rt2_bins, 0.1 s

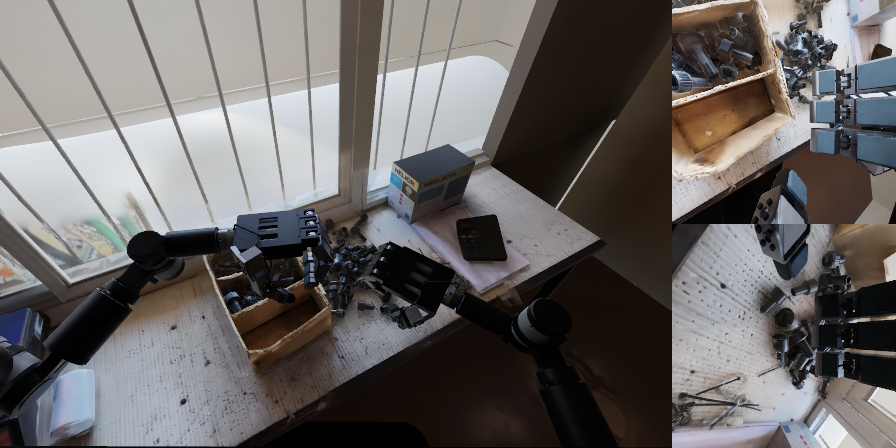R 474 -128 88, 28 -5 -96, -91 -34 -25, 37, tips -111 -64 131, -105 -107 131, -81 -126 132, -59 -146 125. L 410 73 223, -19 -6 -98, 71 -69 -9, 36, tips -112 67 130, -103 106 130, -80 126 130, -57 145 123. Base. Camera 40 1 779, 71 0 -71, 0 -100 0

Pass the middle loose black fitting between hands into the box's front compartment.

0 132 128 126 126 125 120 173 128 128 128 128 128 128 128 128 128 128 128 128 128 128 128 128 128 128 178 128 128 128 128 128 128 128 128 128 128 128 128 128 128 128
